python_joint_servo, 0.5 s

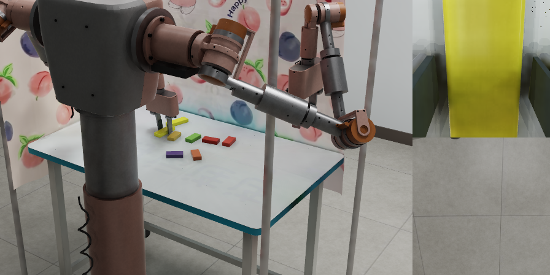R joints 142 -40 -95 -118 90 148 -39, 260 -488 325, -1 -1 -100, 100 -2 -1, 78. L joints -117 -86 139 -80 -18 90 -46, 533 222 19, 14 -1 -99, -2 -100 1, 41. Camera -1244 -1203 1015, 75 52 -41, 57 -82 0
right.servo_j([2.481, -0.692, -1.661, -2.060, 1.576, 2.579, -0.689])
right.gripper.move(0.078)
left.servo_j([-2.046, -1.495, 2.429, -1.401, -0.308, 1.563, -0.803])
left.gripper.move(0.041)

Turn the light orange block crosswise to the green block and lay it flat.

left.servo_j([-2.064, -1.498, 2.421, -1.453, -0.322, 1.630, -0.813])
left.gripper.move(0.039)
